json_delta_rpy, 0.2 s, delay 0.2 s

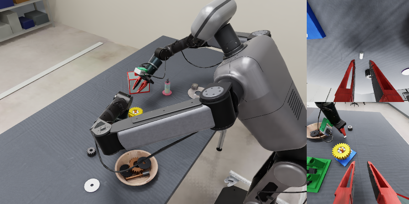R 504 -27 155, 21 79 -58, 98 -19 9, 29. L 444 239 49, 19 15 -97, -63 78 0, 29. Camera -140 808 906, 42 -66 -63, -84 -54 0

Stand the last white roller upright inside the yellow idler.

{"right": {"grip": 0.33}, "left": {"position": {"x": 0.2, "y": 0.1, "z": 0.4}, "grip": 0.34}}
